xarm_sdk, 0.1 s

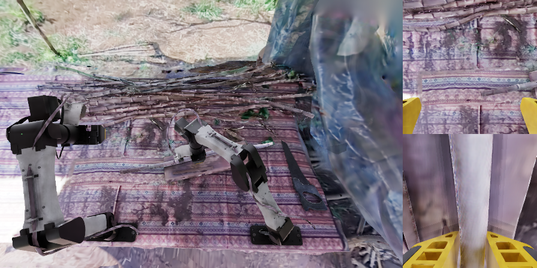R 320 -6 37, -1 -3 -100, 96 27 -2, 21. L 276 377 308, 52 0 -86, 2 -100 1, 94. Camera -95 -19 957, 51 0 -86, 2 -100 1
right.set_servo_cartesian([319.8, -6.5, 36.9, -178.7, 1.6, 105.4])
right.set_gripper_position(193)
left.set_servo_cartesian([276.2, 376.7, 308.3, 179.1, -31.2, 1.6])
left.set_gripper_position(850)

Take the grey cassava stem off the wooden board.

right.set_servo_cartesian([321.4, -3.5, 43.8, -179.1, 1.0, 105.4])
right.set_gripper_position(45)
left.set_servo_cartesian([276.2, 376.7, 308.3, 179.1, -31.2, 1.5])
